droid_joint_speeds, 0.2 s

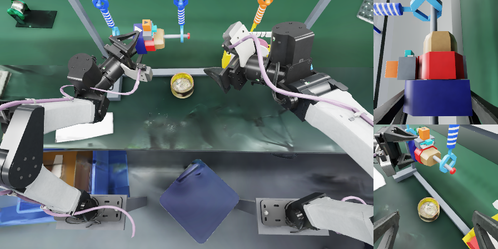R joints 23 87 62 -5 -28 -16, 380 -65 243, 52 73 -44, 82 -58 1, 83. L joints -9 106 43 62 27 90, 465 160 199, 81 -58 -1, -1 0 -100, 60. Camera 55 3 715, 30 2 -95, 2 -100 -2

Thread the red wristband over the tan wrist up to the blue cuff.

[0.00, 0.00, 0.00, 0.00, 0.00, 0.00, 0.06, -0.01, 0.00, -0.01, 0.03, -0.02, 0.00, 0.00]
